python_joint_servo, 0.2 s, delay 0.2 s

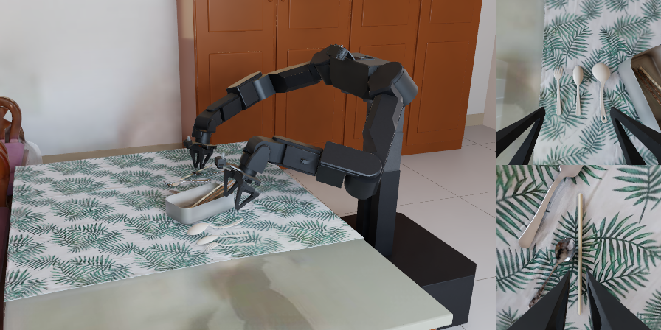R joints -57 49 75 -74 -69 11 58, 507 -315 27, 22 15 -96, 59 -81 1, 25. L joints 48 -36 -48 89 48 37 -75, 563 257 127, 49 0 -87, 1 -100 1, 98. Camera 1042 1681 782, -33 -88 -34, -94 35 0
right.servo_j([-0.998, 0.860, 1.314, -1.295, -1.202, 0.198, 1.013])
right.gripper.move(0.025)
left.servo_j([0.841, -0.627, -0.832, 1.549, 0.840, 0.643, -1.306])
left.gripper.move(0.098)

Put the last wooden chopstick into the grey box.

right.servo_j([-0.986, 0.834, 1.323, -1.241, -1.184, 0.219, 0.979])
right.gripper.move(0.024)
left.gripper.move(0.100)
